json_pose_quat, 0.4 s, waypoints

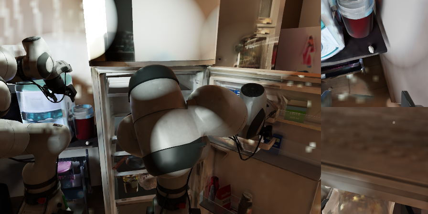R 215 -615 405, 58 -33 -74, -46 -89 3, 89. L 352 303 518, 50 -1 -87, 0 -100 2, 89. Camera -643 -238 812, 95 4 -30, 5 -100 0
{"right": {"position": [0.215, -0.615, 0.405], "rotation": [0.097, 0.908, -0.216, 0.345], "gripper": 0.089}, "left": {"position": [0.352, 0.303, 0.518], "rotation": [0.007, 0.966, 0.004, 0.257], "gripper": 0.089}}

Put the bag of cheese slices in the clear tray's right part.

{"right": {"position": [0.222, -0.616, 0.410], "rotation": [0.093, 0.904, -0.219, 0.356], "gripper": 0.046}}
